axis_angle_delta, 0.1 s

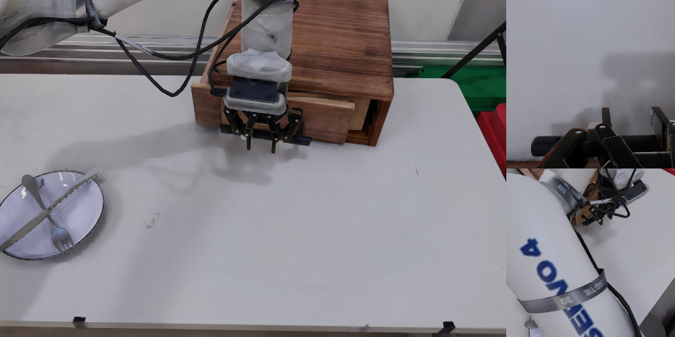R 593 -6 52, 0 1 -100, -26 96 1, 43. Camera 111 -216 607, 58 27 -77, 43 -90 0

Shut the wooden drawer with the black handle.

position: 0.5 0.2 0.1; rotation: 0.30 -0.90 0.31 0.3; gripper: 4.3
